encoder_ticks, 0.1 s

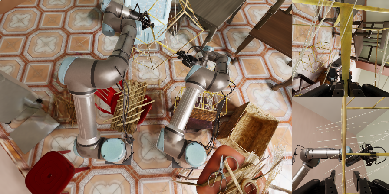R joints 66 -12 39 27 -47 -35, 647 -146 642, -12 80 58, 97 22 -11, 39. L joints 86 -51 66 -122 -151 151, 771 48 765, 8 -88 -46, 20 -44 88, 8. Camera -22 58 1471, 38 0 -93, 6 -100 2
2804,1908,2495,2354,1516,1644,39,3022,1467,2797,655,330,3768,8

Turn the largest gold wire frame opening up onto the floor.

2808,1912,2492,2369,1510,1632,40,3023,1460,2800,658,329,3770,0
